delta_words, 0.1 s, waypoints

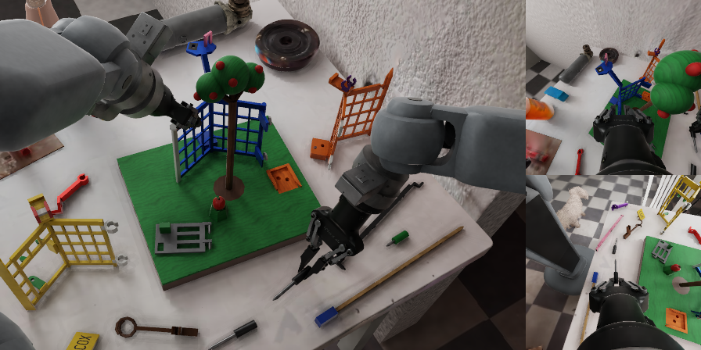R 129 798 377, -37 89 -26, -66 -5 75, 13. L -65 686 595, 34 82 45, 81 -1 -58, 24. Camera 845, 6 81 58, 100 -8 0

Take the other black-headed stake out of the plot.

R right 4 down 10 near 16 tipnear 3 cw 3 tipleft 1 close 13 L right 1 tipaway 1 open 1
